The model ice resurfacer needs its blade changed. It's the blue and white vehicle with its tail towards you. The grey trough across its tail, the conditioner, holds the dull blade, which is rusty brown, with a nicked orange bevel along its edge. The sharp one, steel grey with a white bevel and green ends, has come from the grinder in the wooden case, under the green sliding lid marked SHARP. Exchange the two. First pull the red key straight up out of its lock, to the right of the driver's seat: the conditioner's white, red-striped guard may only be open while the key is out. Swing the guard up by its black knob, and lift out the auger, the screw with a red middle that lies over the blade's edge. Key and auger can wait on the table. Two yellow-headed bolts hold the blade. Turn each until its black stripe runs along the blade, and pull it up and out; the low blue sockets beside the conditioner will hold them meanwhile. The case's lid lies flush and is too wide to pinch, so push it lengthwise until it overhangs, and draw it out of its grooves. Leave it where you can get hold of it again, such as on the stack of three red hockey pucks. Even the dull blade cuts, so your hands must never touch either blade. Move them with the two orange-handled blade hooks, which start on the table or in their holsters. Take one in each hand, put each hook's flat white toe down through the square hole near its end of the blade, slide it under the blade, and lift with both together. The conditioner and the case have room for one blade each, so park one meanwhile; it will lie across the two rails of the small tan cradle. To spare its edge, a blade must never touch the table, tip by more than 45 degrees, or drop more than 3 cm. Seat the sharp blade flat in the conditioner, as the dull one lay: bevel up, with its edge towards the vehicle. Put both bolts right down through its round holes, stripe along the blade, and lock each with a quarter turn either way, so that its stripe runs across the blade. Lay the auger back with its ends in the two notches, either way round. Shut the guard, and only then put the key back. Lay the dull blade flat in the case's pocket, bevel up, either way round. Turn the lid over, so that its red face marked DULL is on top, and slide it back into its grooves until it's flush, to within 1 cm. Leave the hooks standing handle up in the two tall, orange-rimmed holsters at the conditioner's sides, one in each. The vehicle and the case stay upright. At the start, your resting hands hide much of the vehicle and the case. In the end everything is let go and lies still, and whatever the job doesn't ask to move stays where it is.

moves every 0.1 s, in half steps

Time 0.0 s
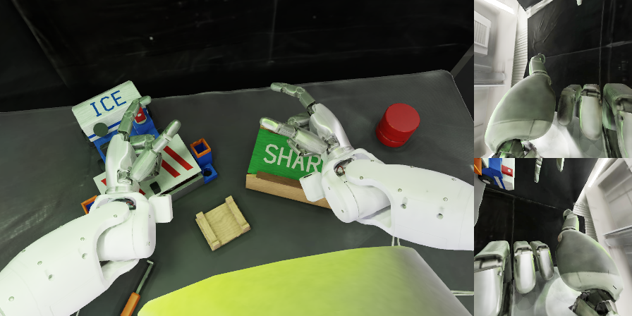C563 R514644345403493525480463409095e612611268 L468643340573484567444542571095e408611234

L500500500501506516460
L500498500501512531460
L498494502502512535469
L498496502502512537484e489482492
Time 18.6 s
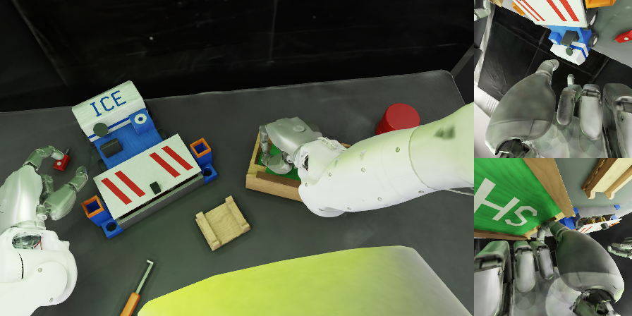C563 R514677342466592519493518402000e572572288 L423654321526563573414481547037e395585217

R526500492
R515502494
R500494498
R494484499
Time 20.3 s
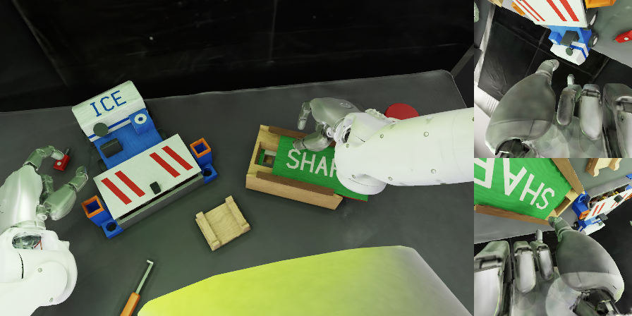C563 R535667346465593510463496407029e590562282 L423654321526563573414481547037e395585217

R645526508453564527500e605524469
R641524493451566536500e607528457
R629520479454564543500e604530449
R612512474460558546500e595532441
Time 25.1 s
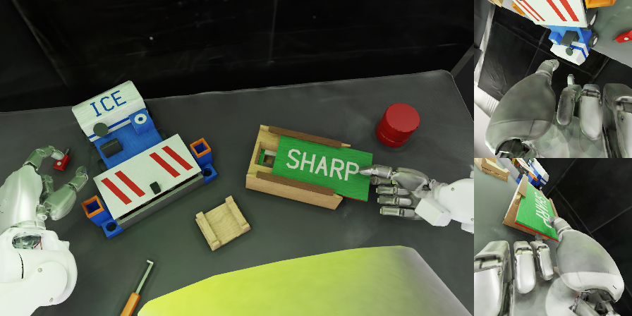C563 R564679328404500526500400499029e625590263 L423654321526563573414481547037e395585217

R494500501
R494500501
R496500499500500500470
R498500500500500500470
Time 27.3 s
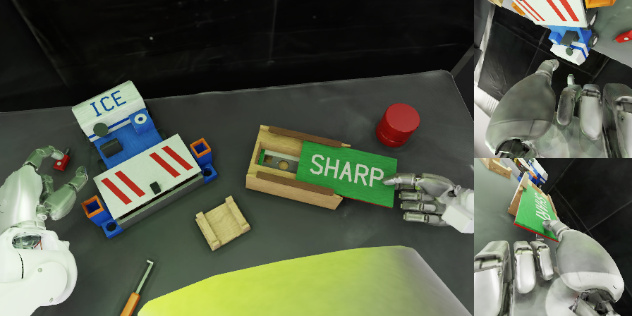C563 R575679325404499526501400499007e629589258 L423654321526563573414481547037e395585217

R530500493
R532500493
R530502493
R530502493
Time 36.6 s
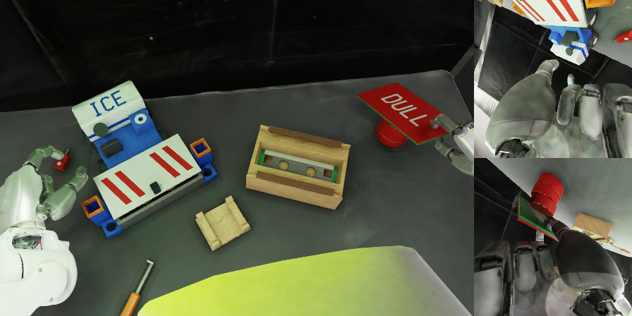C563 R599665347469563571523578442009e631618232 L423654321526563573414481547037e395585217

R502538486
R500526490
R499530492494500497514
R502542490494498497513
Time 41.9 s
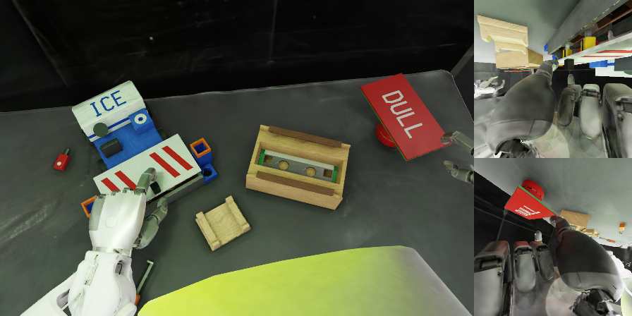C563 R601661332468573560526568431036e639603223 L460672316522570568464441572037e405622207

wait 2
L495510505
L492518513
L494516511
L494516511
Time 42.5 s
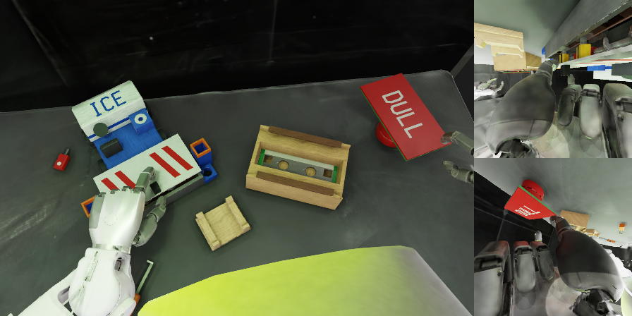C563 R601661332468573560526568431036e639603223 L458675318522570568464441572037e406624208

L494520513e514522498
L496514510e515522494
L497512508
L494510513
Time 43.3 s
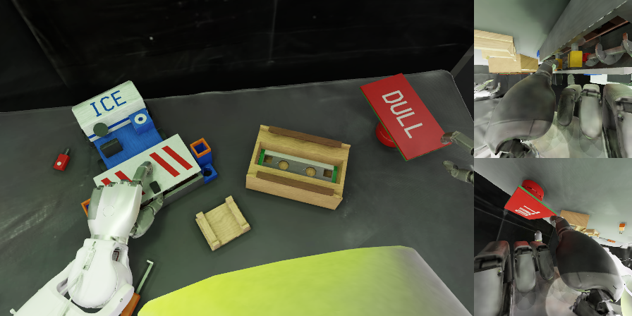C563 R601661332468573560526568431036e639603223 L456677322523571567464443573037e408626209

L500462502492500497500
L495450505491500494500e487482492
L489442514487500494500e487482494
L486442520485500493500
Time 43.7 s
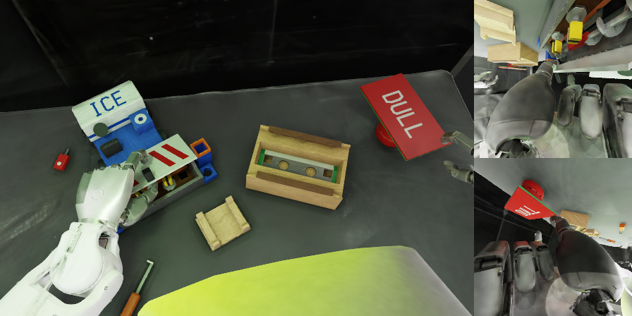C563 R601661332468573560526568431036e639603223 L455667324526576560461451578036e405622208

L479442529483500491500
L476448536481500491500
L480464533483500493500
L486480524487500494500
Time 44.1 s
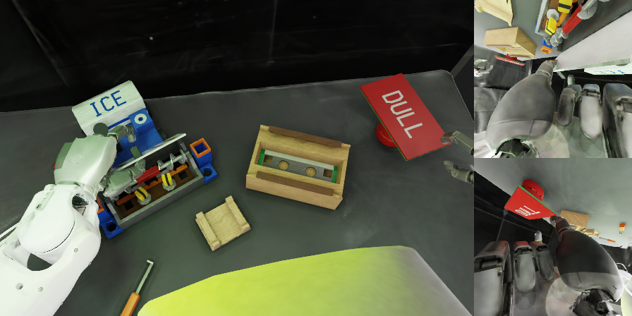C563 R601661332468573560526568431036e639603223 L450658331531581549459465584036e404619212

L488486520487500492500
L488486522485500491500
L491488515491500494500
L491490517492500497500
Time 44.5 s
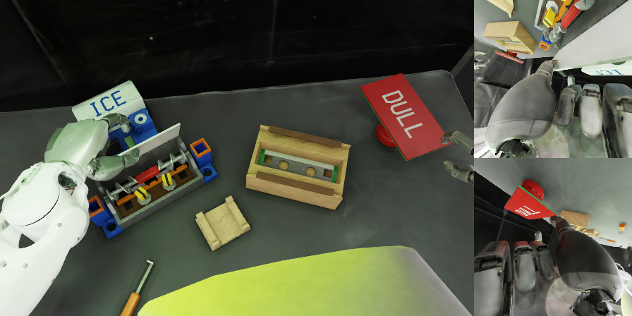C563 R601661332468573560526568431036e639603223 L448656335534584542457474587036e404619216

L488494520487500494500
L488492524487500492500
L486492524489500494500
L494494513492500497500
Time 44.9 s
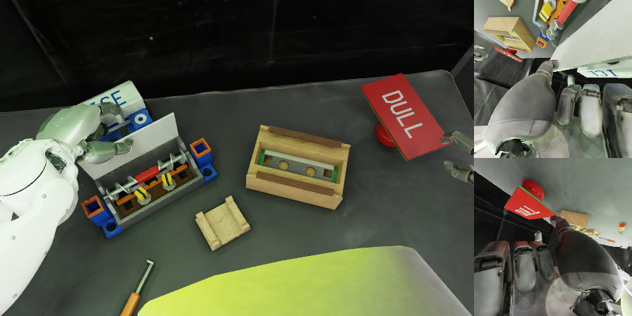C563 R601661332468573560526568431036e639603223 L445655339538586534456484588036e406619221

L494496513493500495500
L488500520489500494500
L488498524489500494500
L493498517493500495500
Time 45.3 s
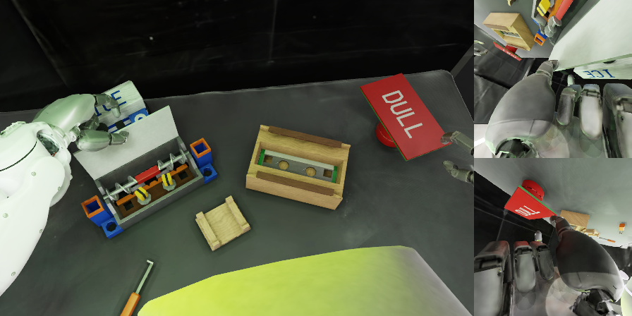C563 R601661332468573560526568431036e639603223 L443655342541587528455492589036e407618225

L491500515491502494500
L489504518489502494500
L494492513494500497500
L501480504
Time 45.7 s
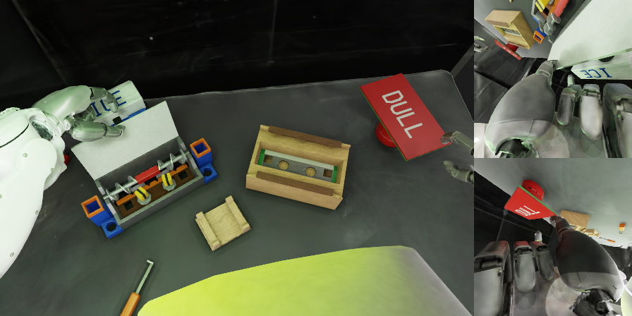C563 R601661332468573560526568431036e639603223 L441655345544587522456499590036e409618230

L497466504
L495454505
L502454498500500500495
L510460489500500500495
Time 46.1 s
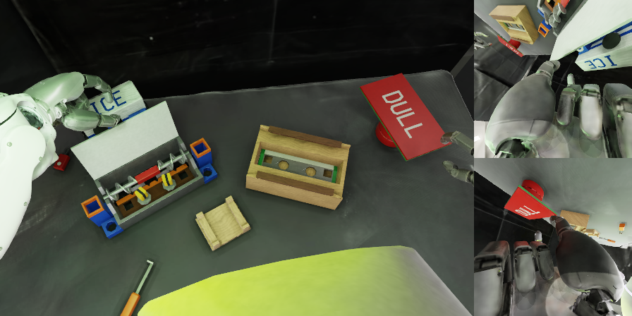C563 R601661332468573560526568431036e639603223 L441645345544587522456499590031e408616230

L512472488515496507493
L514480488528492515495
L515488484532492517500
L514486486532492517500
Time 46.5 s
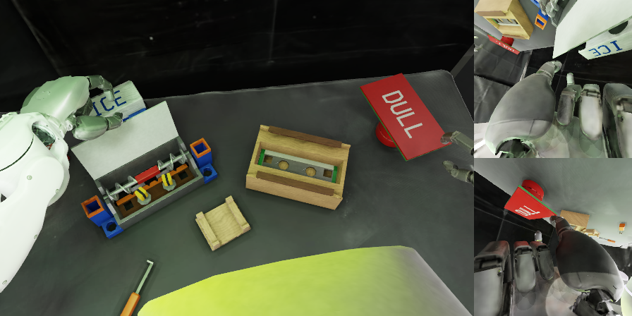C563 R601661332468573560526568431036e639603223 L445640343533585542453476585025e405616223

L514488486530490517500
L516486487532490517500
L516488487532492517500
L516488487532492517500e510528479
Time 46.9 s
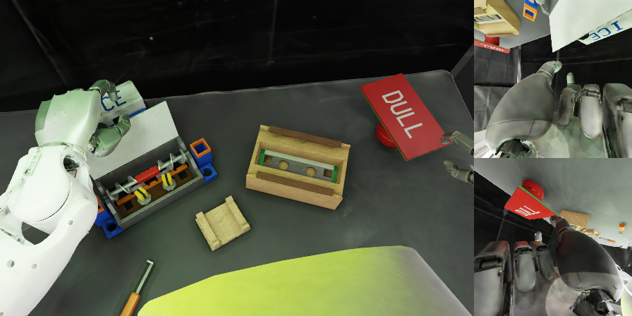C563 R601661332468573560526568431036e639603223 L448637341517575564452450572025e405618218

L516486487532492517500e515534480
L518488487530492517500
L509494493517496509500
L502500498
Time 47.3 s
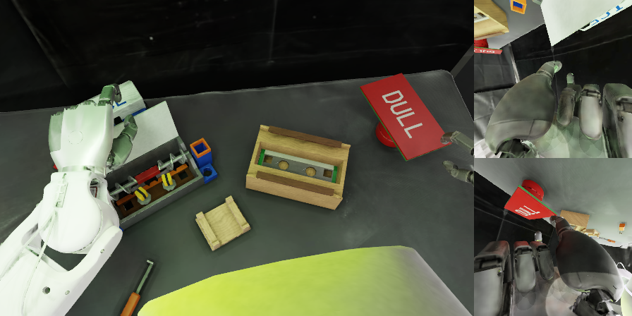C563 R601661332468573560526568431036e639603223 L450634339508564576455434560025e407623215

hold
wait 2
L502548490489498502500e509516493
L501638468469494505500e526542478
L501652460465494504500e529544472
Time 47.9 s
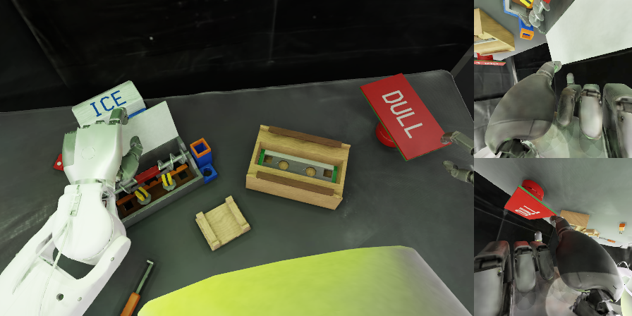C563 R601661332468573560526568431036e639603223 L450652335504574567455442568025e409627213

L504574476484498501500e514522486
L503514494
L500500500
hold
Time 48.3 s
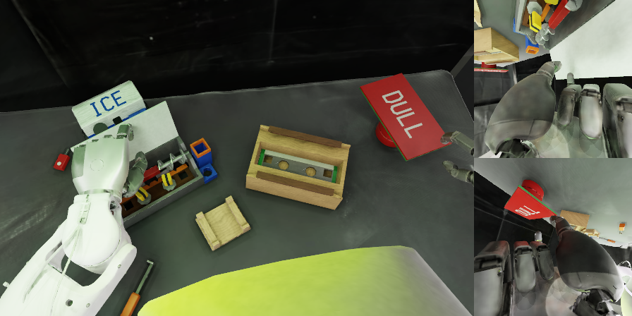C563 R601661332468573560526568431036e639603223 L450658333504577563455445570025e411630212

hold
L501538492492498499500e513516494
L505610472479496492500e536542478
L508624463475496492500e541546472
L506562479487498496500e521522485
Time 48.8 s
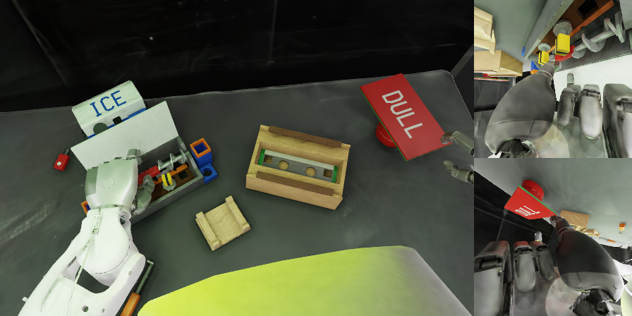C563 R601661332468573560526568431036e639603223 L451676328505584553451456575025e417636208

L503510496
hold
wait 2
L501512504
L501524506
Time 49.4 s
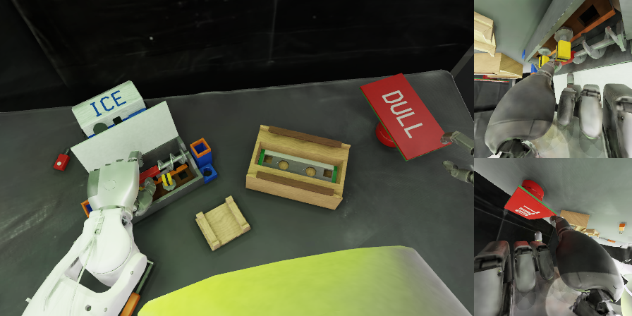C563 R601661332468573560526568431036e639603223 L451678328506585553451456575025e418637208

L501520506
L501516506
L501518506
L501516504
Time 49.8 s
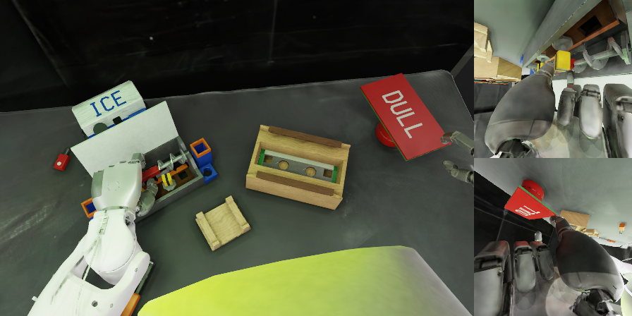C563 R601661332468573560526568431036e639603223 L451682329506585553451456575025e419638209

L501510504
L502506502
hold
L500502500500500500476
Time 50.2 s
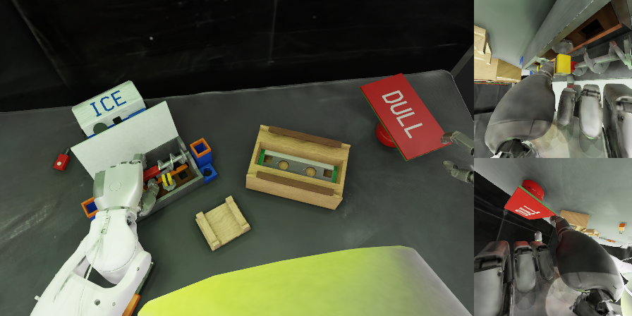C563 R601661332468573560526568431036e639603223 L451683330506585553450456575020e420639210

L500500500500500500476
L500500500500500500487
L500502500500500500488
L500502500500500500488
L500494500
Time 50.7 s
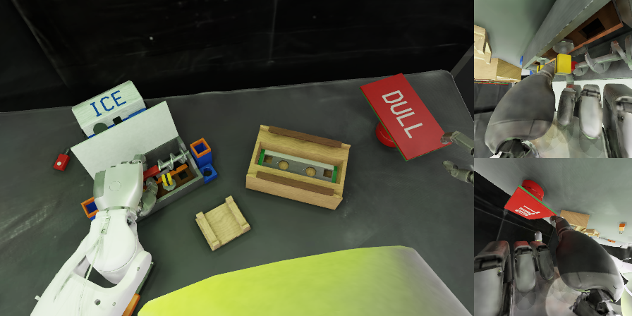C563 R601661332468573560526568431036e639603223 L451683330506585553450456575015e420639210

L500486500
L498472500
L498462500
L498452500
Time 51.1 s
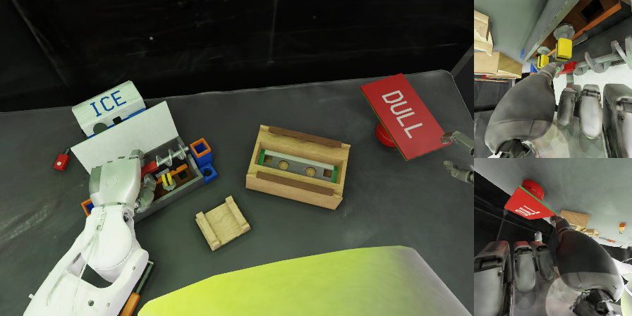C563 R601661332468573560526568431036e639603223 L451678330506585553450457575014e419638209

L500446500
L466436488502498498490
L431426474505498495490
L422428471507498495490
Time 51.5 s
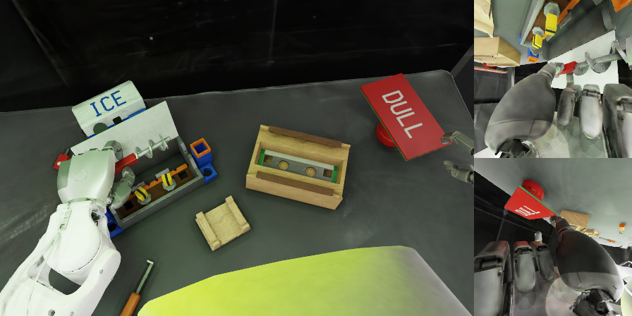C563 R601661332468573560526568431036e639603223 L442662326508583555448456573014e411630204

L424428471507498495490
L424428469505498493490e469456446
L424428469505498493490e475456445
L424432467505498495490
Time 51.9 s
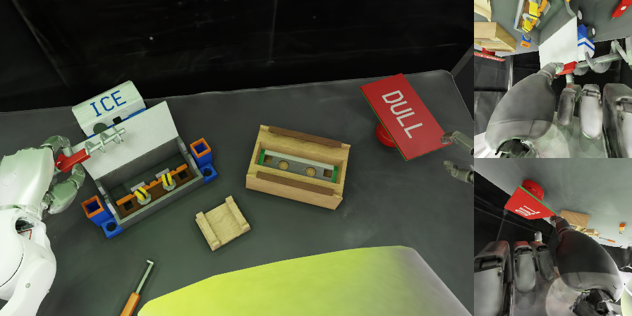C563 R601661332468573560526568431036e639603223 L426645320512580560444456570014e403619193

L424428469507496495490
L426430469505498495490
L426430469505498495490
L460464483e509504473
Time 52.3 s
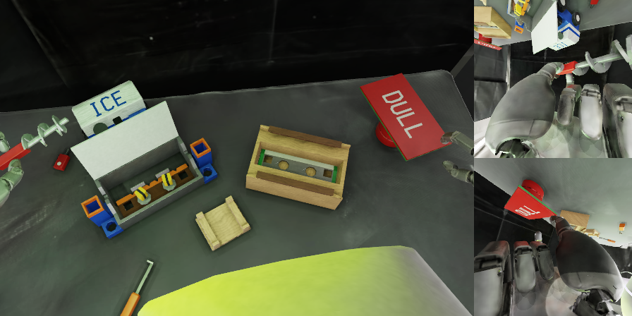C563 R601661332468573560526568431036e639603223 L411630314514576563441455567014e400609184

L491498494e507512493
hold
hold
hold
L492504499500498500490e502506498
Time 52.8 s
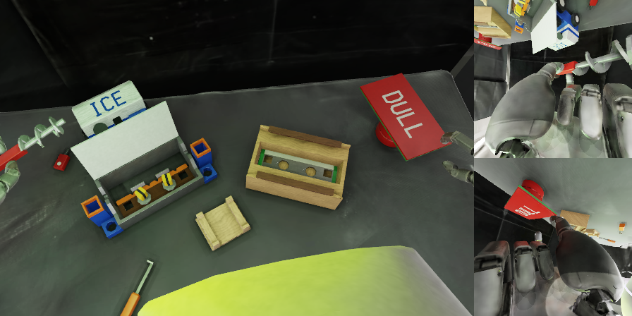C563 R601661332468573560526568431036e639603223 L410630314514576563441455567014e400610183

L475520494498490500490e513526494
L453544488494480497490e528552491
L440566482491472494490e544574491
L441588478487468492490e560586496
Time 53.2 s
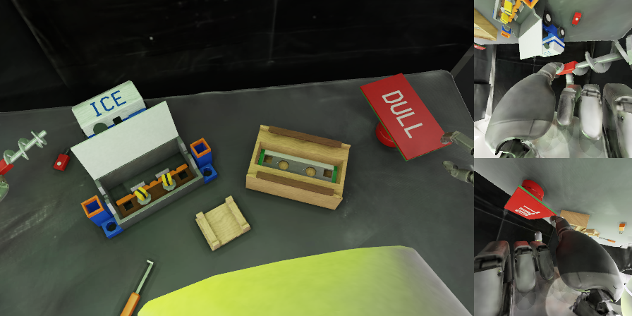C563 R601661332468573560526568431036e639603223 L401639311506579561432459560014e406620181

L454606474484466489490e573594502
L472618473480466486490e585594512
L496624475478468484490e594586522
L521620481477474482490e595576528
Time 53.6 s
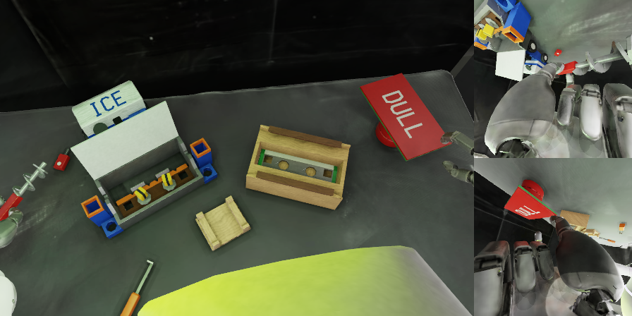C563 R601661332468573560526568431036e639603223 L394668304499588547414476544014e426641184

L541608487477480482490e592560532
L548588492480486486490e580546530
L545564497486490489490e563530525
L530536501493494493490e538516517
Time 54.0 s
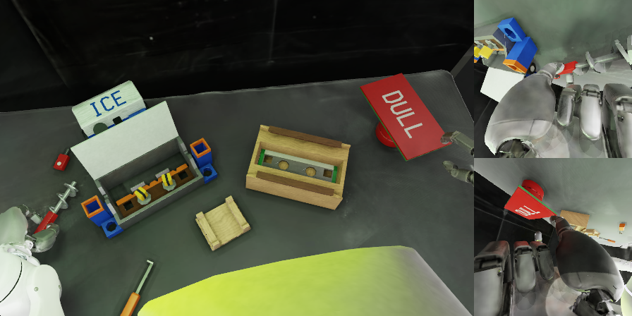C563 R601661332468573560526568431036e639603223 L403685303504593535408489537014e441650190

L512512500e513506506
hold
hold
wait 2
L500510500
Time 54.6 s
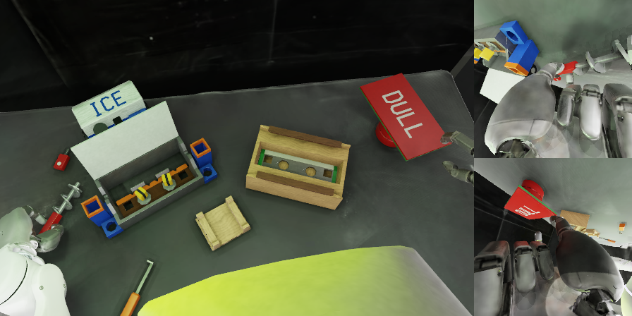C563 R601661332468573560526568431036e639603223 L404686303504594535408490537014e442651190

L500520500
L502518500
L502514500e481492495
L500512500e477490494
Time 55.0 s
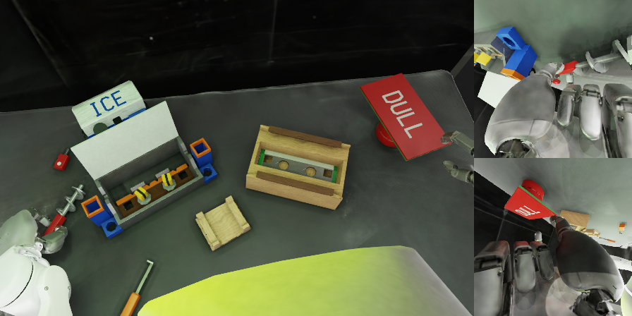C563 R601661332468573560526568431036e639603223 L404690303504594535408490537014e441650190

L498508500
L500504500
hold
L500502500498500500514
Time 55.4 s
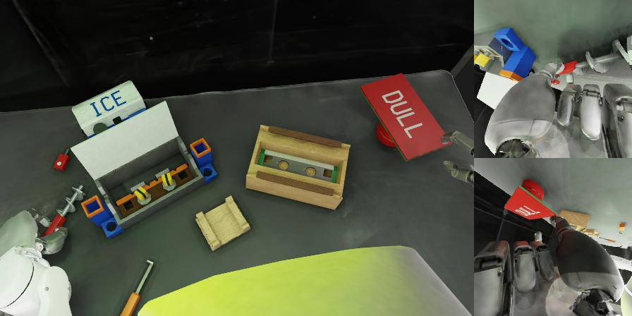C563 R601661332468573560526568431036e639603223 L404690303504594535408490537014e440650190

L500502500498500500513
L500502500500500500510
hold
hold
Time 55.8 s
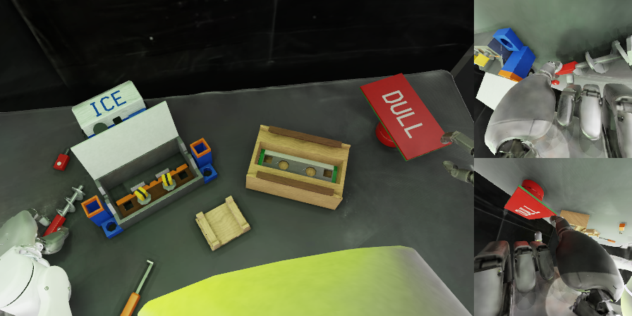C563 R601661332468573560526568431036e639603223 L404690303504594535408490537021e440650190

hold
L500496500
L500490498
L501482496
L499474494e489494494
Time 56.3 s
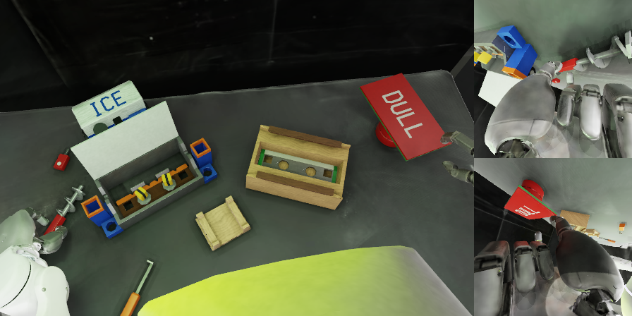C563 R601661332468573560526568431036e639603223 L404688302504594535408490537021e440649189

L499468494e489494492
L499464494
L499464496500500500510
L498464498500500500510
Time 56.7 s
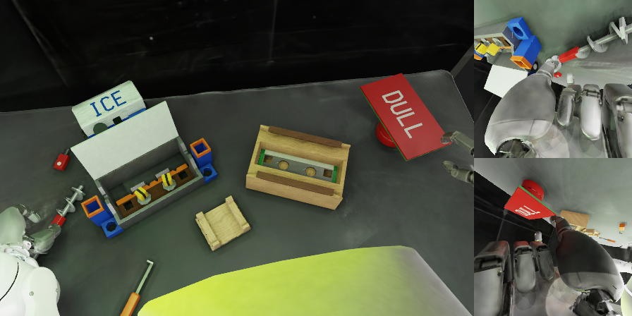C563 R601661332468573560526568431036e639603223 L404680301504594535408490537028e438649188

L500480500500500500505
L500496500e509504506
Le510504504
hold
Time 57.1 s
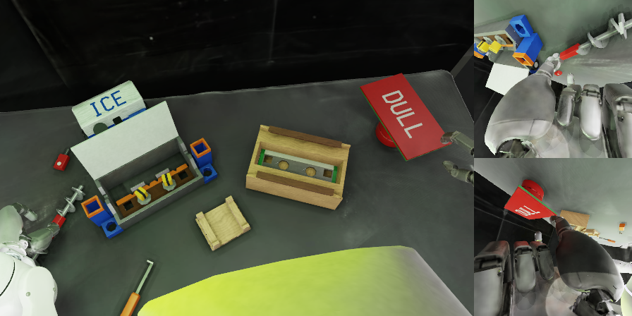C563 R601661332468573560526568431036e639603223 L404678301504594535408490537030e439649188

hold
hold
L555464538509514493500e499502516
L677382603534544479500e496506546
L762316615550568470500e497506564
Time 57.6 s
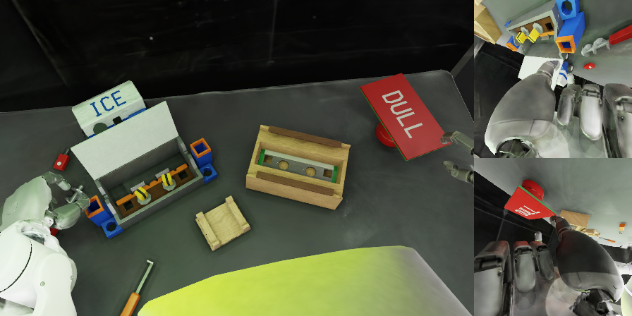C563 R601661332468573560526568431036e639603223 L430661315523585547418492556030e439650194

L657386557529542483500e497502540
L588434519514522490500e498500524
L557460510509514493500e500500514
L514488502
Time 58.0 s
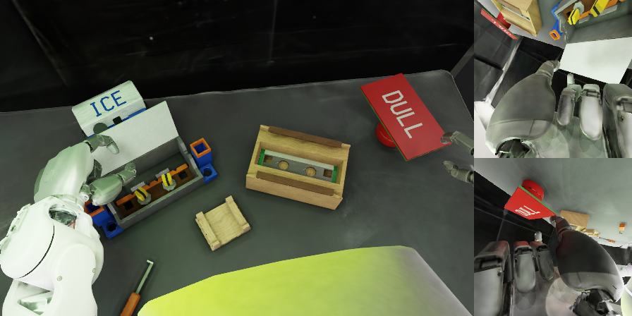C563 R601661332468573560526568431036e639603223 L449647320538577551428490568030e438650200

hold
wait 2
L506496503e499500504
L522482514504506499500e495498517
L544460526511514498500e489494531
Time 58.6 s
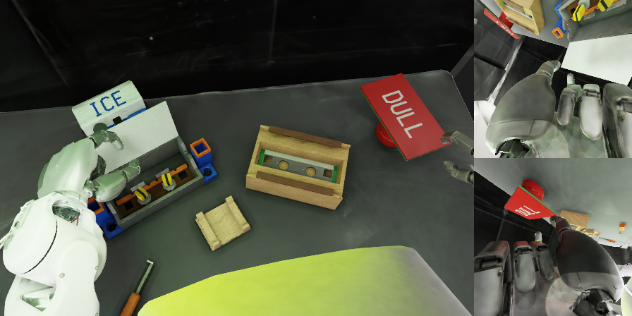C563 R601661332468573560526568431036e639603223 L453644322540576552430489571030e438649203

L565440533515518496500e484490546
L583426538517522497500e480486559
L595416536518526499500e478478571
L606406530520530501500e475470579
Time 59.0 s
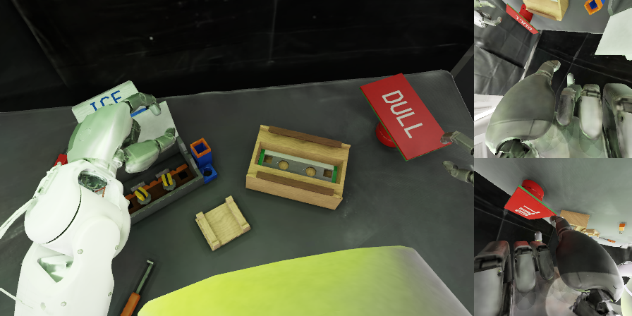C563 R601661332468573560526568431036e639603223 L473627330551568552444480580030e433645215

L612404523520532503500e472460582
L613406513517534505500e469450586
L611412503517534509500e468438584
L604424495516532513500e466428579
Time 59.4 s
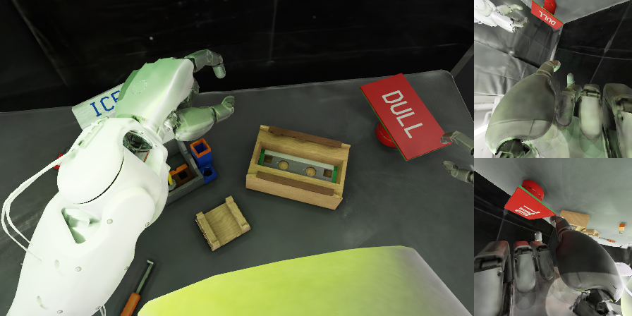C563 R601661332468573560526568431036e639603223 L498608332561565546467467589030e427634233

L593438489514528514500e468420572
L577450489511524516500e469412564
L559462490509520520500e471406554
L542472493507514521500e472402544
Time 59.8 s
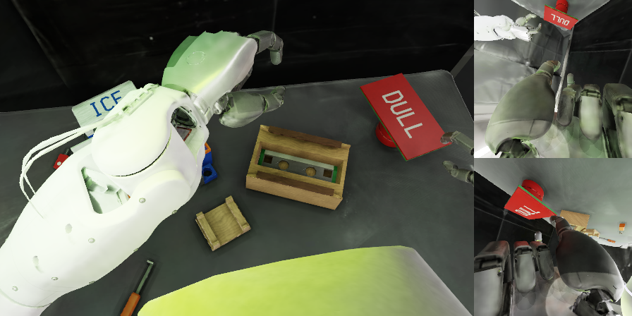C563 R601661332468573560526568431036e639603223 L514599329560570540489458590030e420615246

L523480498505510521500e474402532
L506484503503506519500e476404520
L492488509503500517500e478408510
L479488515503496517500e481416503
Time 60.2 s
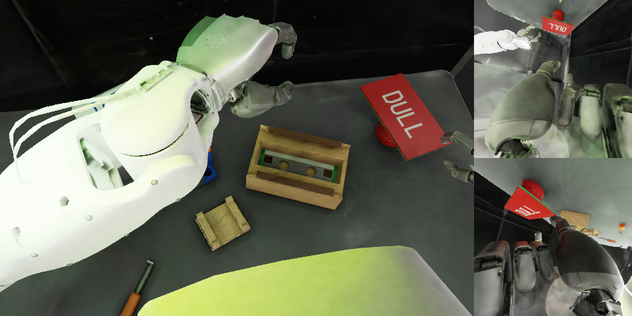C563 R601661332468573560526568431036e639603223 L515597330550577539498456590030e415595250

L471486517502494514500e484424497
L469486517502492512500e487434494
L467486517502492511500e489444490
L469488515501492506500e492456488
